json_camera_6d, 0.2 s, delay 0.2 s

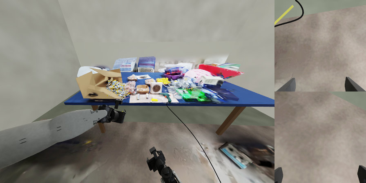R 126 524 628, -24 20 95, 89 -34 29, 89. L -122 181 542, 16 38 91, 97 12 -22, 58. Base. Camera 520, 0 -87 -48
{"right": {"position": [0.126, 0.524, 0.628], "rotation": [-0.380, -0.920, 0.099, 0.894, -0.337, 0.295], "gripper": 0.089}, "left": {"position": [-0.122, 0.181, 0.542], "rotation": [0.190, -0.917, 0.351, 0.969, 0.118, -0.217], "gripper": 0.058}, "base": [0.000, 0.000, 0.000]}

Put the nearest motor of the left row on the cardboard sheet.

{"right": {"position": [0.126, 0.524, 0.628], "rotation": [-0.379, -0.920, 0.099, 0.894, -0.337, 0.295], "gripper": 0.089}, "left": {"position": [-0.123, 0.181, 0.542], "rotation": [0.190, -0.917, 0.351, 0.969, 0.118, -0.216], "gripper": 0.058}, "base": [0.018, -0.006, 0.000]}
